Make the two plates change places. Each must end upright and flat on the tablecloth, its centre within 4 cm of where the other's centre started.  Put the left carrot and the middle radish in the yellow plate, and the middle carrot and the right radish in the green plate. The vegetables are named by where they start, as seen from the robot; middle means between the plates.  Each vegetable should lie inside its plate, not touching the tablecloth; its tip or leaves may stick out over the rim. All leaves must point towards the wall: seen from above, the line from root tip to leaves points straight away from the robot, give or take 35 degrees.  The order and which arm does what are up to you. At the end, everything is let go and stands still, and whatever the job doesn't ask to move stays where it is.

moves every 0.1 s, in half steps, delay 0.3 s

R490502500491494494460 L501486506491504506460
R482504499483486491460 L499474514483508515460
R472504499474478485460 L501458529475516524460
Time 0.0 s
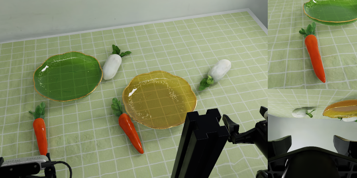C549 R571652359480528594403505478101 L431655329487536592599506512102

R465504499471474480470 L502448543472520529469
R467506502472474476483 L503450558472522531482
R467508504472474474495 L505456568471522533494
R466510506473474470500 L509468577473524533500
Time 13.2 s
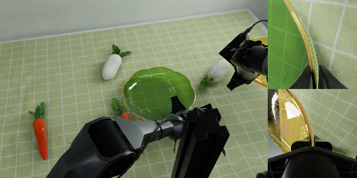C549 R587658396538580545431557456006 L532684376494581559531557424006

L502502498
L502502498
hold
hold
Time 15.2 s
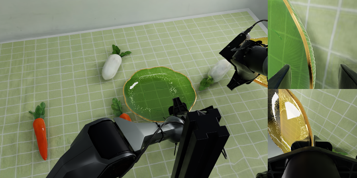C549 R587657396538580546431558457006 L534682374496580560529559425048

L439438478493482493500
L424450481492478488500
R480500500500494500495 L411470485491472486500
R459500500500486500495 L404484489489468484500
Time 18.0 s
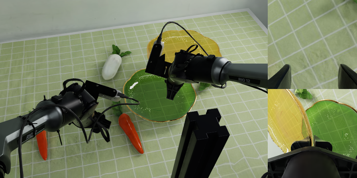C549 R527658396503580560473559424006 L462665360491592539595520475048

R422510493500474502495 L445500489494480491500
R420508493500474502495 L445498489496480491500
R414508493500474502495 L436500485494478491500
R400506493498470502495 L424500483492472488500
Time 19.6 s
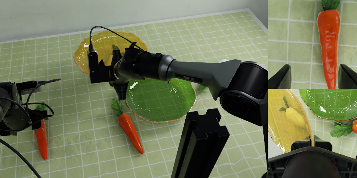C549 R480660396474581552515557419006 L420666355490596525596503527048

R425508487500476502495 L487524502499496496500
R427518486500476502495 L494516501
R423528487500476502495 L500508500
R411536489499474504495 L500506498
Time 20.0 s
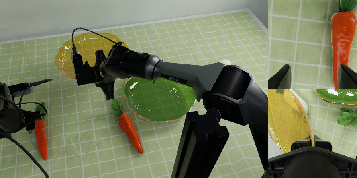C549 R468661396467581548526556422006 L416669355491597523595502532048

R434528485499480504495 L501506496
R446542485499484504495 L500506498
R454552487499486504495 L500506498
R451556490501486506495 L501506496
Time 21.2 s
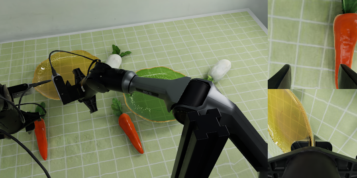C549 R452679394460583539541555427006 L416670355490597523595502532048

R483516493503498507495 L501504496
R485520493501498504495 L503504496
R485522491 L502504498
R487520491 L503504496
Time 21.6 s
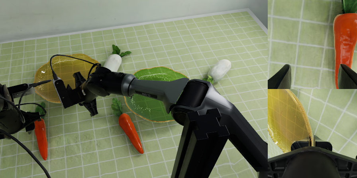C549 R451683394459582539541555427006 L416670355490597523595502532048

R489518492 L500504498
R490516490 L500504498
R490516490 L503504496
R490516490 L500504498
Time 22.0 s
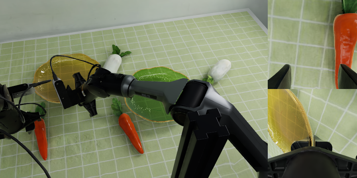C549 R451683395458582540541556428006 L416670355490597523595502532048

R490516490 L500504498
R490516490 L502504498
R490516490 L503504496
R492516490 L503504496
R496512491 L500504498
R499510494 L500504498
R501510494 L503504496
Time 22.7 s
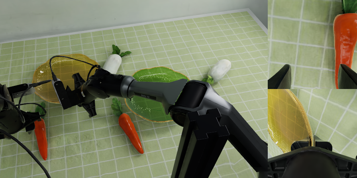C549 R450684394457581540540557428006 L416670355490597523595502532048

R503510494 L503504496
R503510494 L500504498
R503510494 L500504498
R503510494 L502504498
R503510494 L503504496
R503510494 L503504496
R503508496 L500504498
R503508496 L500504498
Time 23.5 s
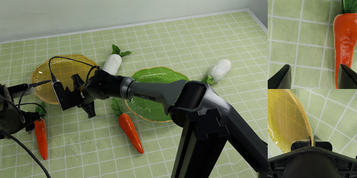C549 R449684394456581540540557428006 L416670355490597523595502532048

R503508496 L503504496
R503506496 L503504496
R503508496 L502504498
R503508496 L500504498
R503508496 L501504496
R503506496 L503504496
R503506496 L502504498
R503506496 L502504498
R503502496500500500540 L501504496498498498521
R500498498500500500540 L501504496498498498521
R507482493500500500533 L501504496498498498510
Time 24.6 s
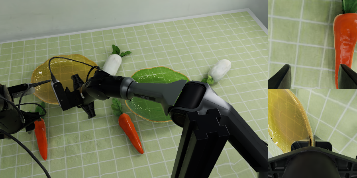C549 R449684394456581540541557429006 L416670355490597523595502532048

R514460492502500502513 L501504496
R523438484 L501504496
R523414484 L501504496
R519404487503502505500 L501504496
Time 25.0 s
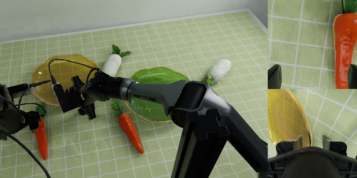C549 R450685392457581539542556429048 L416670355490597523595502532069

R527412485493514507500 L501504496
R539428479482528509500 L501504496
R546450474474538509500 L500504498
R548464473471542511500
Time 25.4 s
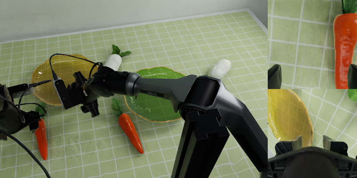C549 R453677389457582539542556429049 L416670355490597523595502532069

R546472472469544510500 L523510509
R544476474471544511500 L545514521
R544478474472546509500 L558520528
R542478474472546509500 L560522528
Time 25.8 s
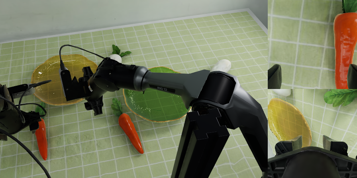C549 R460669385462585537526548416049 L416671355491597523595501532069

R544480474474546509500 L537514521
R544482474474546509500 L516504513
R542482474476546508500 L502498509
R542484474476548508500 L501498506
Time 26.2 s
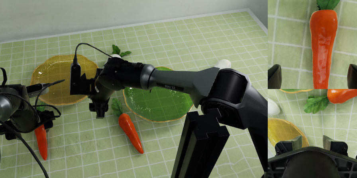C549 R468668380469589533503535406049 L425674358492597522594501533069

R542484472476548508500 L501498506
R544486472476548506500 L501498506
R544486472478548506500 L499496506
R544486474479550504500 L499496506
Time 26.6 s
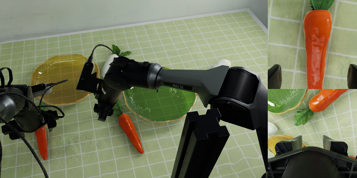C549 R474668376474592529481525405049 L426675358491597522594501534069

R542488474481550504500 L499498506
R542488474481550504500 L499496506
R542490472481550502500 L499496506
R544492472481550502500 L499496506
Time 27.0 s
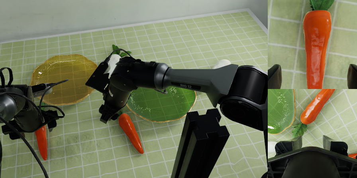C549 R482668371481595524453513413049 L426675359491597522594501534069

R544494472484550501500 L499496506
R544496472484550501500 L499496506
R541502475485548501500 L499496506
R535504478488544500500 L499498504
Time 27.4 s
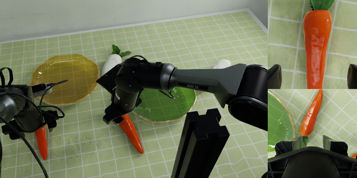C549 R489668366488597520431506428049 L426675359491597522594501534069

R525502485492532500500
R516504491496520501500
R509506496497512504500
R504508499497508504500
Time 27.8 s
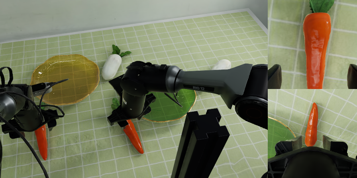C549 R495670363493599516416503447049 L426675359491597522594501534069

R500506500499506504500
R498506502499506504500
R497510504499506504500
R497510504
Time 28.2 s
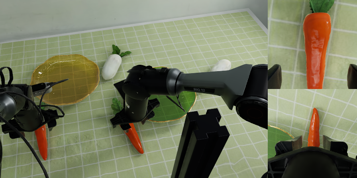C549 R497673361496599514413503452049 L426675359491597522594501534069

R497508504
R497504504
hold
hold
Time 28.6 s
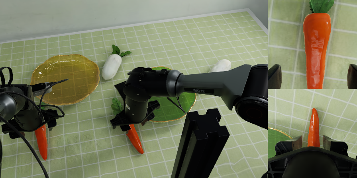C549 R497674361495599514412502453049 L426675359491597522594501534069

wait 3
R497520504500502502512 L501518504500502500500
R497536506500500500512 L500534510
R497536504500500500506 L498532508
R499534506 L500534502498502500500
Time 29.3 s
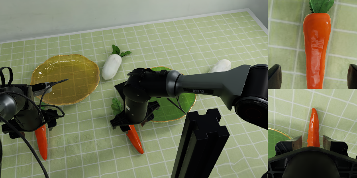C549 R497675361495599514412502453052 L426675359491597522594501533069

R498530508 L498534498
R500528508 L498534498498504500500
R502524509 L498530498
R502518509 L499524496
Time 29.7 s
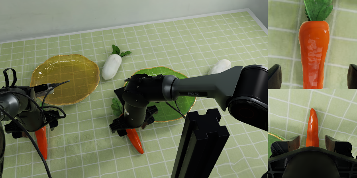C549 R496681361494599514412502453061 L426679362491597523595501533069

R502516509 L497522493
R504516511 L497522493
R504518511 L497522493
R504516511 L499522494496500499500
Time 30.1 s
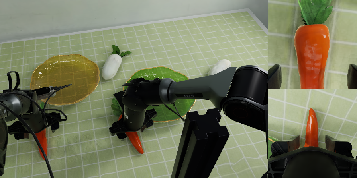C549 R496685361494599514412501453061 L426683363491597524595501530069

R504510509 L500516492
R506504509 L498512489
R506500509 L498506489
R506500509 L498506489
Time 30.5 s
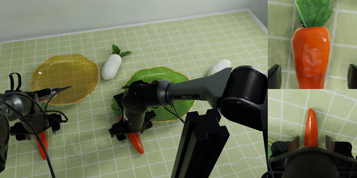C549 R495688362494599513411501453061 L426686364492597524595501530069

R506500509 L498506489
R507500507 L498506489
R507500507 L498506489
R505500507 L498506489
R505500507 L500506490
R505498507 L499504494
R503498505 L499502496
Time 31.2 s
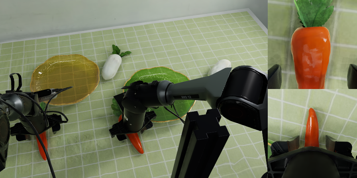C549 R495688362494599514411501454061 L426686364492597523595501530069

R503500505
R503500505
R503498505
R503498505
R503500505
R503500505
R503498505
R503500505500500500494 L500500500500500500494
R503500505500500500494 L500500500500500500494
R503500505500500500488 L500498500500500498488
R504500503500500500488 L500500500500500500488
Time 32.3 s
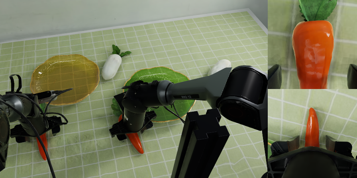C549 R496688362494599514411501454060 L426687362492597522595501530068

R504500503500500500488 L502500500500500500488
R504500503500500500488 L502498500500500498488
R502498502500500500488 L502500500500500498488
R502498502500500500488 L502500500500500500488
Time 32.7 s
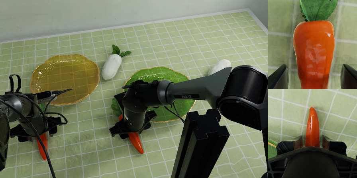C549 R496688363494599514411501454043 L425687362492597522596501529052

R502498502500500500488 L502498500500498500488
R502498502500500500488 L502498500500498500488
R502498502500500500488 L502500500500498500488
R502498502500500500494 L500500500500498500488
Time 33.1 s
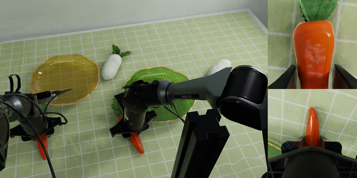C549 R496688363494599514411501454032 L425687362492597522596501529034

R502498500500500500494 L500498500500498500488
R502498500500498500494 L500500500500498500488
R500498500500498500504 L500500500500498500494
L500500500500498500494
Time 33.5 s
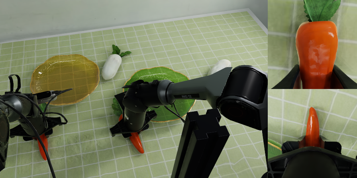C549 R496688363494599514411501454031 L425687362492597522596501529028

R499474496 L502472498500498500494
R498450491 L502444498500498500504
R502414502500504500500 L504408513
R506384511 L504382531
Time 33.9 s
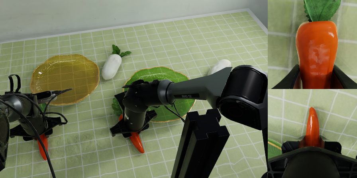C549 R496688363494599514411501454032 L425687362492597522596501529027

R516396532500508502500 L506400554500502500500
R527420548500510500500 L509426567
R532442557500512500500 L510448573498506500500
R523462539500508500500 L509472549496504499500
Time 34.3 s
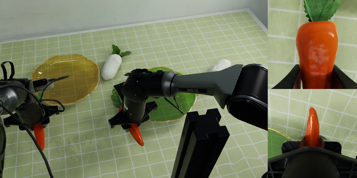C549 R496676365494599514411501455032 L425674366492597522595501530028

R522472543500508502500 L508484551496504499500
R525480552500510502500 L510490563496506499500
R532484567500512502500 L511490580498506500500
R525490550498510500500 L511492557
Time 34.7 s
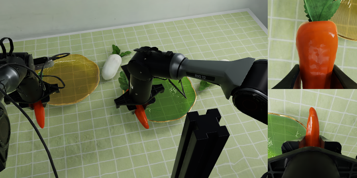C549 R501668373495599515408502461032 L425666377492597524596501529028

R523506547498510498500 L511492557
R523516549498510500500 L512494565498506498500
R527524560498512500500 L511494580498506498500
R521516547498508500500 L511494557
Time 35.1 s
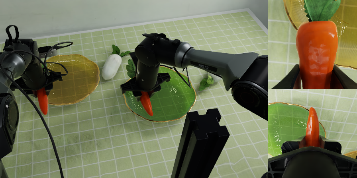C549 R505666384495599516406501467032 L426665389492597523596501528028

R511526537500506502500 L514502556500504498500
R504538529 L514508564
R504552531502504502500 L515512578502506498500
R504540521 L514508554
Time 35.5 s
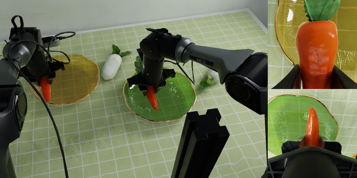C549 R510670391498599514404502473032 L426666400492597524597501526028

R504542511 L514524543
R501540506 L514536542
R499544504 L514544543
R499532504 L515530527
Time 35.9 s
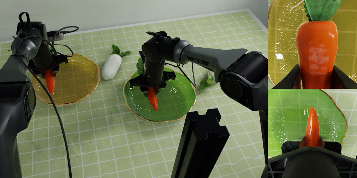C549 R511677396498599514403502475032 L426669411492597525597501525028

R500524502 L514526513496504497500
R500518502 L513522507
R500516502 L511522504496502497500
R500516502 L511520506
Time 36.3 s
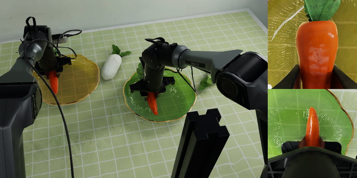C549 R511683396498599514403501475032 L427677417493597524597501524028

R502514502 L511516508
R502510502 L511510508
R500504502 L511506508
L511508506
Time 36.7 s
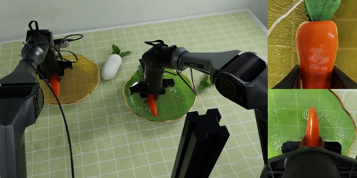C549 R511685396497599514403501475032 L427682417493597521597502523028

L511512504
L511512504
L512508502
L512502502
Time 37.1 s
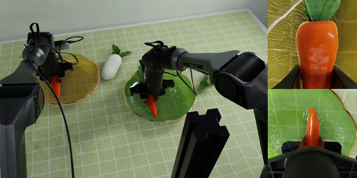C549 R511686396497599514403501475032 L427685418493597522597502523028

L512498502
L512498502
L512498502
L512498502
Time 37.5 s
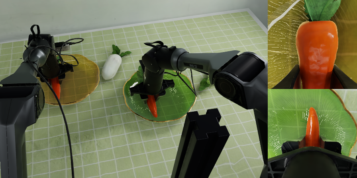C549 R511687396498599514403501475032 L427686418493597522597502523028

L512498502
L512498502
L510498502
L508498502
L504498501
hold
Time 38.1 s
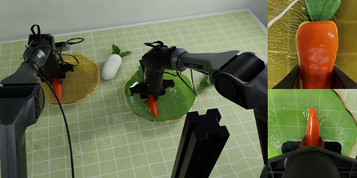C549 R512687396498599515403501475032 L427686418493597522597501523028

hold
hold
hold
R500498500500500500535 L500498500500500500535
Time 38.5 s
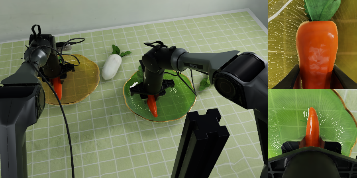C549 R512687396498599515403501475032 L428686418494597522597501523028

R500498498500500500535 L500496498500500500535
R500482498500500500522 L501480496500500500522
R501466496 L501462494
R507430495500496498500 L510424492504504501500
R513398496500490498500 L518390491508506502500
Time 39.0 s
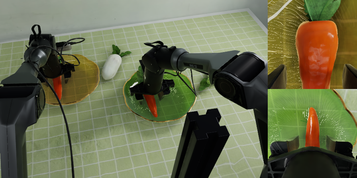C549 R512687396498599515403501475063 L428686418494597522597501523058

R522404500501480494500 L541394500514516501500
R532428504502472492500 L560414506516522501500
R537452507500472490500 L568440509516526503500
R542466512502468490500 L577464513516530503500
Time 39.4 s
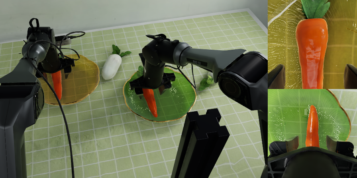C549 R512677396498599516404502472066 L430676417495597525598500521061

R542468514502466488500 L580478518519532506500
R538472514502468490500 L568484517517528505500
R540478512500468488500 L570486520521528506500
R542480512502466488500 L573486520523528507500
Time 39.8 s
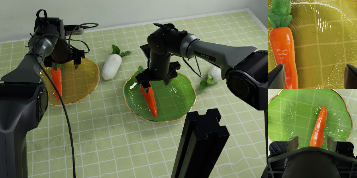C549 R516670398500599516410506457066 L442667419498594534600500506061

R538480512502470490500 L563486521523524507500
R540482512500470490500 L567488521523526509500
R542486512500468488500 L569488524526526511500
R541488508498470487500 L559488522524524511500
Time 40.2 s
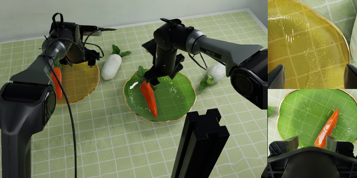C549 R521669400502599517419511443066 L453666422502591542600502492061

R543488510498468487500 L562492524524524511500
R547490511498464487500 L566496527526526513500
R539492508498470489500 L552500524522520512500
R543492510498468487500 L538524524516516511500
